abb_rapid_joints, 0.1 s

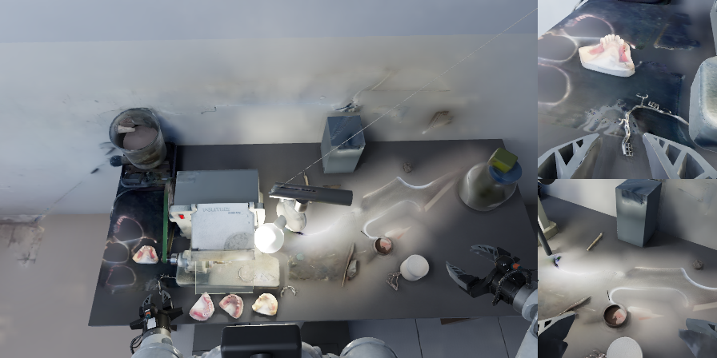R joints -148 -44 169 -101 34 27 78, 260 -504 298, 69 41 -59, 50 -87 -1, 79. L joints 148 -99 -108 -128 -7 14 -6, 227 327 39, 79 22 -58, 27 -96 -1, 31. Camera 32 -14 1251, 44 -1 -90, -2 -100 0
T_ROB_R: MoveAbsJ [-147.8,-44.3,169.0,-100.8,34.2,27.3,77.6], vmax, fine, tool0;
T_ROB_R: g_MoveTo 78.8;
T_ROB_L: MoveAbsJ [148.1,-99.2,-108.2,-127.7,-7.3,13.6,-6.3], vmax, fine, tool0;
T_ROB_L: g_MoveTo 31.0;

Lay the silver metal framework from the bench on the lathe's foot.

T_ROB_L: MoveAbsJ [142.4,-97.5,-106.8,-123.6,-7.7,14.9,-2.4], vmax, fine, tool0;
T_ROB_L: g_MoveTo 31.3;
